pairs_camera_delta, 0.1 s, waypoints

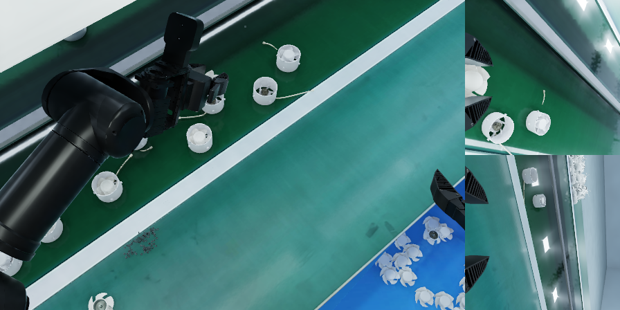R 352 26 676, -28 -63 73, 95 -27 14, 61. L -41 -155 836, 35 -33 88, 90 39 -21, 37. Camera 768, 0 -45 -89

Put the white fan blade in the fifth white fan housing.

R: position x=+1 y=+2 z=+0 rotation rx=-0.3 ry=+0.4 rz=+0.3 grip=+1 | L: position x=+1 y=-1 z=+1 rotation rx=+0.2 ry=-0.8 rz=+0.5 grip=-7
